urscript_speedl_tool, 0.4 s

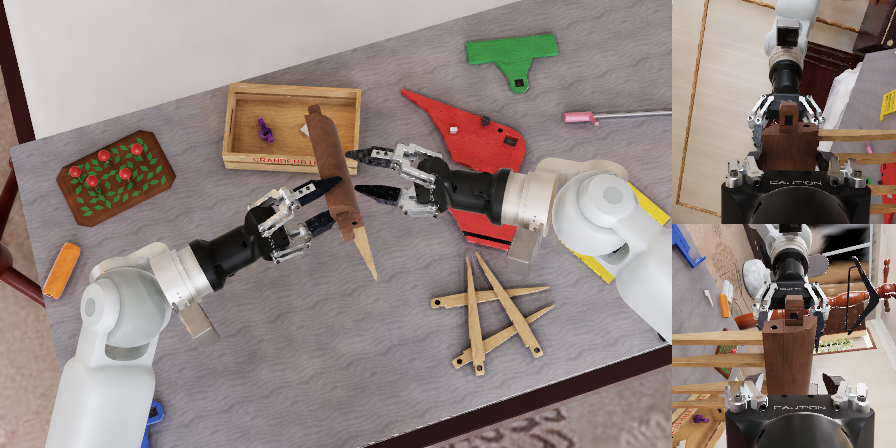R 25 1040 427, -94 21 26, -16 -96 21, 74. L 3 1039 395, 88 -3 48, 16 96 -22, 63. Camera 1458, 0 95 33, 100 0 0

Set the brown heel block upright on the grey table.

speedl(in_tool([0.002, 0.002, -0.038, 0.00, 0.00, 0.00]), a=5) # right
rq_move(67) # right
speedl(in_tool([0.000, 0.000, 0.000, 0.00, 0.00, 0.00]), a=5) # left
rq_move(200) # left
